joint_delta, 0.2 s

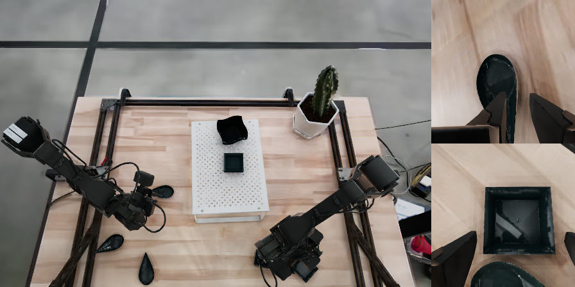R joints 32 113 66 -50 -31 -102, -239 -243 29, -39 -35 -85, -67 74 0, 72. L joints -34 74 21 -20 -33 -5, -37 237 31, 31 -53 -79, -83 26 -50, 17. Camera -305 24 1040, 43 0 -90, 1 -100 0

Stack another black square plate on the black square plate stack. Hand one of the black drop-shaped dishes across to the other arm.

R508508492520498510498 L515523493539504519496
